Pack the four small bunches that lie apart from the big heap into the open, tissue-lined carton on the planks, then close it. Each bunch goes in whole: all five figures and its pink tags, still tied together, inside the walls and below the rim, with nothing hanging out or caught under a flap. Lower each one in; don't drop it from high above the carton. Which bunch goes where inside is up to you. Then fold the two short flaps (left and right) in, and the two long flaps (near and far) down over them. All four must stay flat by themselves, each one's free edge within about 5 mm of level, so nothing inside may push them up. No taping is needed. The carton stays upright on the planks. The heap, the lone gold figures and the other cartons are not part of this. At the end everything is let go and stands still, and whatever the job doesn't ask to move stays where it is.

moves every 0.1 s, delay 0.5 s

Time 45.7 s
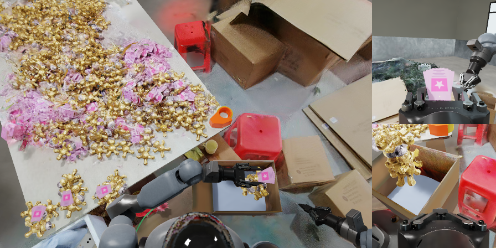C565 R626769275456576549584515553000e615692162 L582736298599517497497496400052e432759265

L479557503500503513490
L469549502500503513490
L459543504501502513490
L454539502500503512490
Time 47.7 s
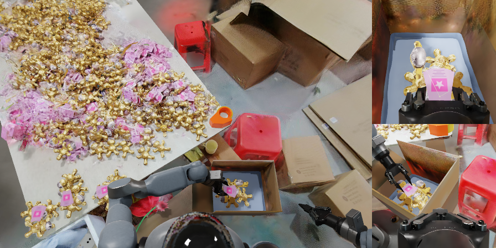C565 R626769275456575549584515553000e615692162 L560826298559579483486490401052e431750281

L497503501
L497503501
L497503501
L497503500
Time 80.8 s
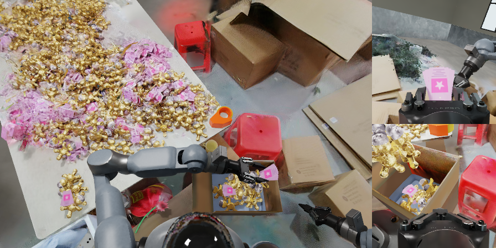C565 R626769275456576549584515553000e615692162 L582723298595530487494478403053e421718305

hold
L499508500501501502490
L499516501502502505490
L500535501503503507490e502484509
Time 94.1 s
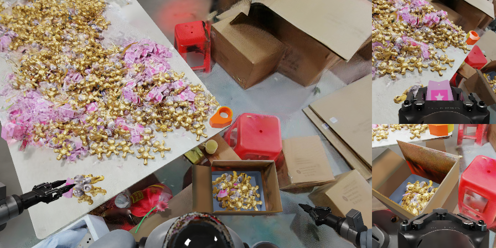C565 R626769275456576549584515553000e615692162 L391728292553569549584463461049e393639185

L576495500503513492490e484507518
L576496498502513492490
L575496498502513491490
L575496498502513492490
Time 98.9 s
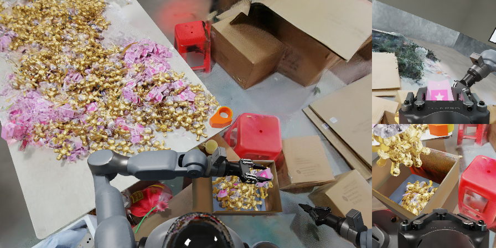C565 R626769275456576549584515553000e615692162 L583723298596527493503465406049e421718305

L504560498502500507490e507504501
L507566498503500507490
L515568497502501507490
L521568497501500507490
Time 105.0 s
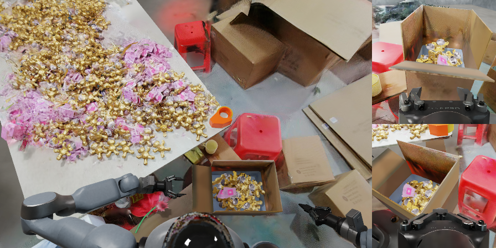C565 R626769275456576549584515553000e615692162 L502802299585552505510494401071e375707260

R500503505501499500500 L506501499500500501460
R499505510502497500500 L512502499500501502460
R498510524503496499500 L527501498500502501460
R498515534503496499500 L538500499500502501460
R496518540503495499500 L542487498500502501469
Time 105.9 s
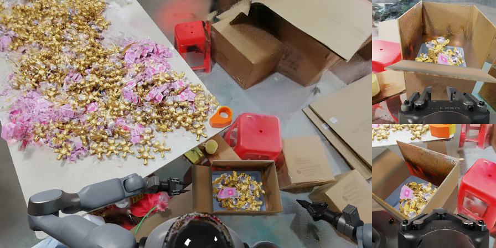C565 R625772281454574549582513556000e620694167 L508805299584554504509494401024e378711264

R480529506499495500500 L555484496
R471522502499495501500 L554500498501501501500
R465514501499494502500 L551513500502501503500
R458510502499493503500 L542529501501500505500e544533512
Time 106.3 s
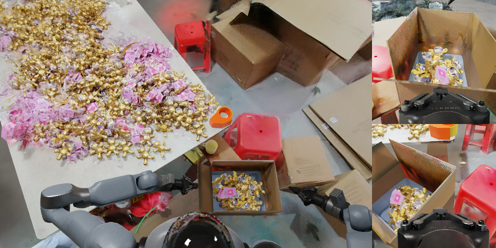C565 R622781296453574548578510562000e629696179 L525797299583555503506495400000e384718271

R457511503499493502500 L535539500501500507500e543531507
R460518502499494501500e505506512 L522542501500498507500
R463523501499495501500e506508515 L514537502501498506500
R471529501499497500500 L504528501500499506500
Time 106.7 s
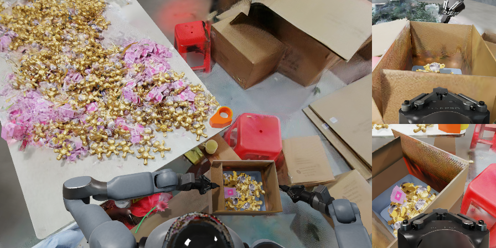C565 R613791299450574544574511567000e633697186 L547793298583556501504496400000e397728279

R476532502498497498500 L502516500500500504500
R485529500498497498500 L500507501
R492524500498498498500 L499503501e502494508
R498517501498498498500 Le501492510
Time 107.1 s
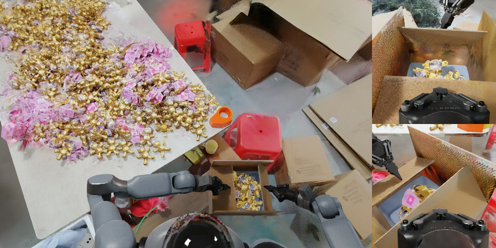C565 R597797299445574538568513572000e635698191 L560807299578562502505498400000e413739284

R500510501498497498500
R502503502
hold
hold
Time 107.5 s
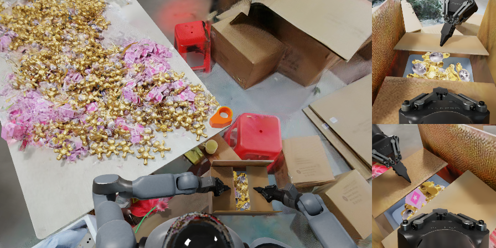C565 R589809298445576534565514575000e638700199 L561812298575566503505498400000e417741284

hold
R502491504498497501500 L497491496499503500500
R504482508498493502500 L494482491497505500500
R509462522499491503500 L489460482496508500500
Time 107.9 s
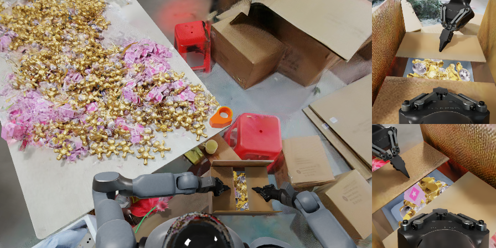C565 R588812299445578531563514576000e639701202 L561813299575566503505498400000e416739287

R511448528498491503500 L487444473495510499500
R515438536500492502500 L487432470495511498500
R514437536502493502500 L485431467495511498500
R512449543505497501500 L488441460495512499500e489470514
R510459551508501501500 L491453452495512499500e496473516
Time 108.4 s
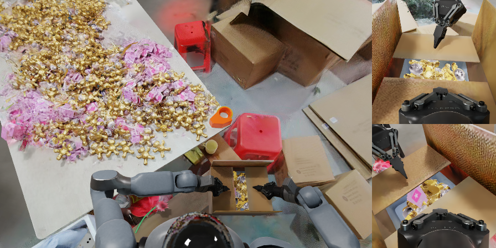C565 R589807300441577525557518580000e640699206 L558809296574567497500495400000e414736288

R506481556510504500500 L493478443495512501500
R504496560511505499500 L494496440495512503500
R500517540507503500500 L497517457497508504500
R500530521503502499500 L499530478499505505500
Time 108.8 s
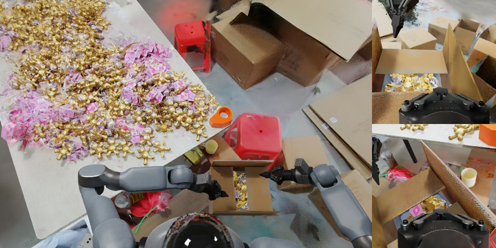C565 R593784314436575518548520586000e643694216 L553785283573565480486487402000e408726292

R500533492498499499500 L499533506502500505500e514491514
R498525475496495499500 L501527525504498503500e510482516
R500518461494493499500 L501518543507496502500
R498514454492492499500 L501513548507495502500
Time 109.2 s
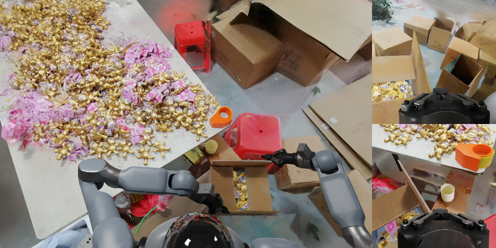C565 R594778334438572530551509586000e641706222 L551778263568565466471480406000e409721296

R497517454493493499500 L502516547506494502500
R496522458494494500500 L503522546506494502500e506488509
R496532463495496499500 L502531537506494502500e511492509
R497536470496497498500 L500537531506495503500
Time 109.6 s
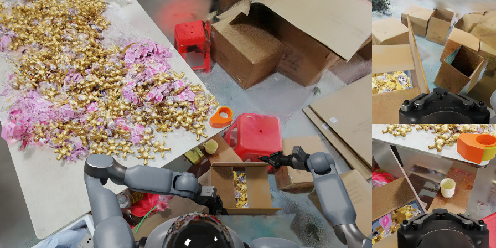C565 R594789331438574526548510587000e639711223 L551789266564569467472481406000e414719301

R497535479498499498500 L499536519504496503500
R498531487 L500532512503497502500
R499521493 L500521504502498501500
R500513497500500499500 L499513501502498501500e507497504
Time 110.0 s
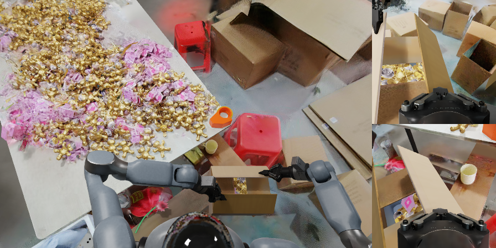C565 R595797314437577514540517590000e641706219 L551797284564573478480489403000e415716303

R500505500 L500504499e506494506
L500501499
hold
hold
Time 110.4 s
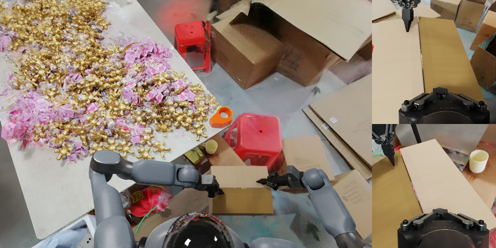C565 R594809306439579511539518590000e640709217 L551810291563577486486494401000e419718304

hold
hold
hold
hold
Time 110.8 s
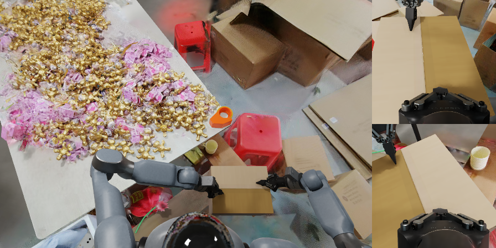C565 R594811306440579511539518590000e639710217 L551812291562577488487496401000e420717305

R502494499500500500540 L497493500500501500540
R506487498500500500540 L493486501500501500540
R515470497500500500540 L486470504500500500540
R521457496500499500540 L482457505500500500540
R524452495500499499540 L481448506501500499540e474461502
R522454493499499499540 L481448504500500498540e475458500
R516468493499499499537 L485462502501501499538
R512482492498498498524e498440531 L490475500501501499525
R505495491498500500512 L496488498500501500512
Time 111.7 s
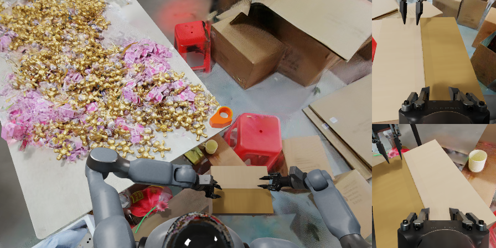C565 R598803305439579511539518590044e641701218 L546805292561578488487495401044e416712305

R502496500 L500494500e501491502
L502497500e503493503
hold
hold
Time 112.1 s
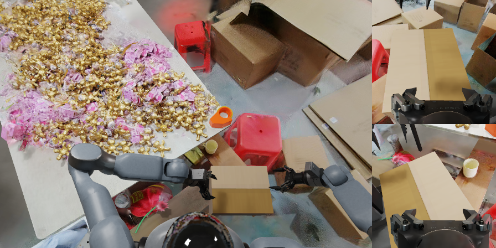C565 R605787305440579512539517591095e645671227 L539789294562578489487496401095e407699305

hold
hold
hold
hold
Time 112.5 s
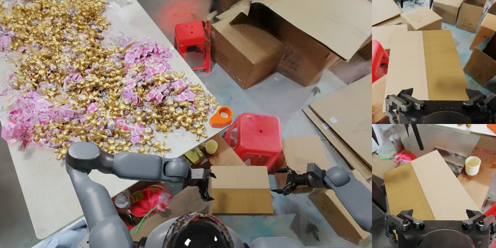C565 R606786303440579511539518590102e644667228 L538787294562578488486496401102e406696305

hold
hold
hold
hold
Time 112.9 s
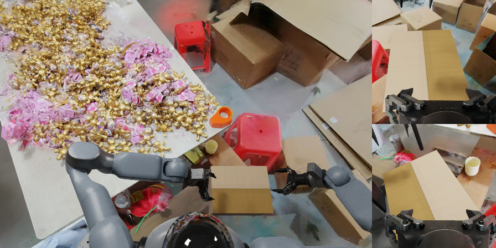C565 R606786304440579511539517590102e644666228 L538787294562578488486496401102e406696305

hold
hold
hold
hold
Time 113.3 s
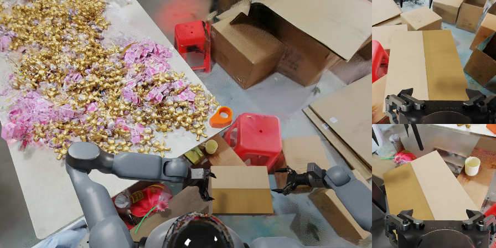C565 R606786304440579511539517590102e644666228 L538787294562578488486496401102e406696305

hold
hold
hold
hold
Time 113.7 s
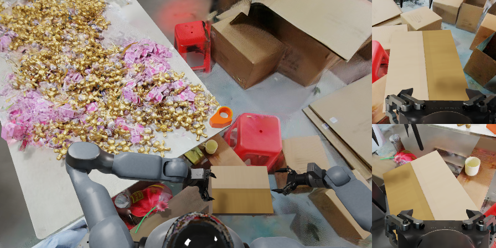C565 R606786304440579511539518590102e644666228 L539786294562578488486496401102e406696305

done
